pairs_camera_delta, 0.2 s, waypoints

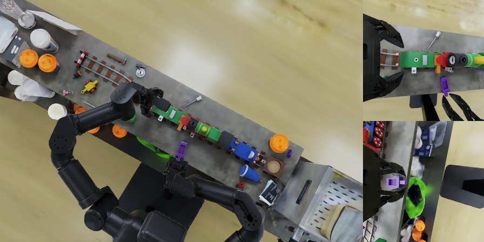R -14 195 1408, 8 -13 99, -95 -31 4, 33. L -118 -72 1379, 24 19 95, -46 89 -6, 82. Camera 1438, 0 -8 -100

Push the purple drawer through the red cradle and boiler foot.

R: position x=+1 y=-2 z=+5 rotation rx=+0.2 ry=+0.1 rz=+0.0 grip=-33 | L: position x=+0 y=-1 z=+0 rotation rx=-0.3 ry=+0.1 rz=+0.0 grip=-1
